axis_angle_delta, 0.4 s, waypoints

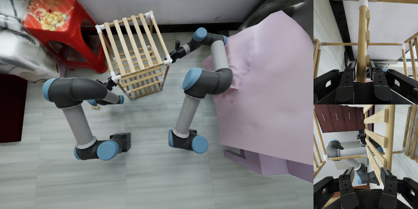R 626 -125 319, -45 88 -12, -2 -14 -99, 50. L 541 255 270, 69 -72 0, 1 0 100, 23. Camera 168 1 1104, 15 -4 -99, -6 -100 3

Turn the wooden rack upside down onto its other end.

right position: 2.3 4.9 -5.4; rotation: 0.90 -0.16 -0.40 9.2; gripper: 5.0
left position: -0.1 0.1 0.0; rotation: 0.00 -0.02 1.00 0.1; gripper: 0.0
